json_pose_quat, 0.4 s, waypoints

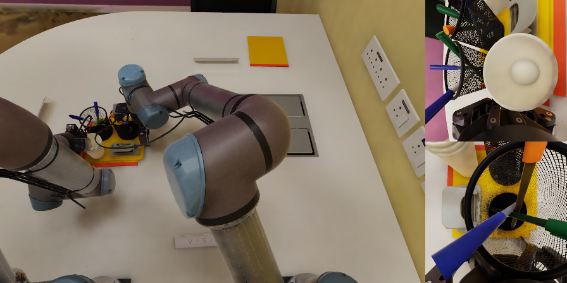R 558 218 0, 0 2 -100, 100 5 0, 88. L 528 451 16, 64 2 -77, -77 -4 -64, 0. Camera -10 5 857, 53 -3 -85, -2 -100 3
{"right": {"position": [0.558, 0.218, 0.000], "rotation": [0.008, -0.688, -0.725, -0.007], "gripper": 0.088}, "left": {"position": [0.528, 0.451, 0.016], "rotation": [0.243, -0.681, 0.649, -0.239], "gripper": 0.000}}

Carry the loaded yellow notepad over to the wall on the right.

{"right": {"position": [0.558, 0.223, 0.023], "rotation": [0.010, -0.687, -0.726, -0.011]}, "left": {"position": [0.529, 0.448, 0.035], "rotation": [0.243, -0.679, 0.649, -0.242]}}
